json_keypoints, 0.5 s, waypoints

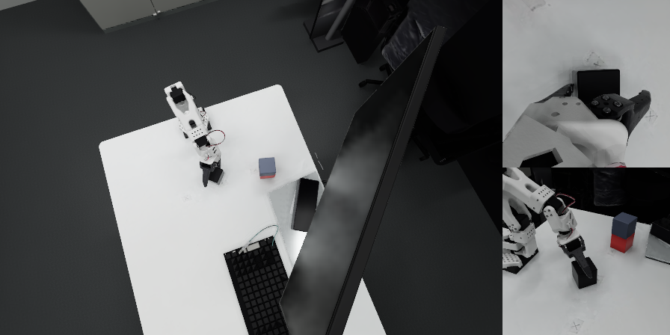R 182 14 36, 37 4 -93, 67 -71 23, 76. Camera 383 61 871, -20 8 -98, 37 93 0
{"arm": {"points": [137.5, 8.7, 147.0, 149.8, 47.8, 24.5, 213.6, -20.3, 46.7]}}

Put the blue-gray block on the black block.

{"arm": {"points": [145.6, 40.3, 211.6, 150.7, 81.7, 89.0, 225.5, 23.1, 111.1]}}
